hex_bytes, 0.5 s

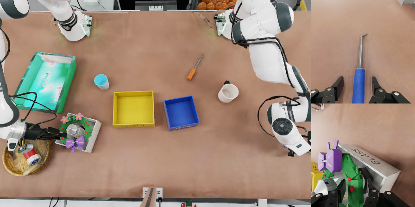R -484 937 147, 65 76 -4, -75 64 -18, 44. L 720 1019 102, 63 76 -17, -26 1 -96, 55. Camera 1039, -1 95 32, 100 1 0

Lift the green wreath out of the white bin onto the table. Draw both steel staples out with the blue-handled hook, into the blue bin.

7FA8057FD8008008008127FB8017FD8008008005EC
